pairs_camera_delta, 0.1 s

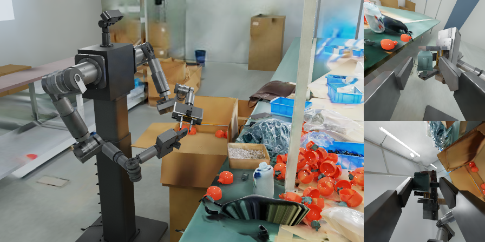R 11 57 1744, 77 -43 47, -18 57 80, 40. L 17 36 1757, -11 65 -75, -97 -25 -7, 38. Camera 1093, 0 -94 -34

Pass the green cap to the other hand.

R: position x=+0 y=-1 z=+0 rotation rx=-0.1 ry=-0.2 rz=+0.2 grip=-12 | L: position x=+0 y=+5 z=-5 rotation rx=+0.5 ry=-0.4 rz=-0.2 grip=-30
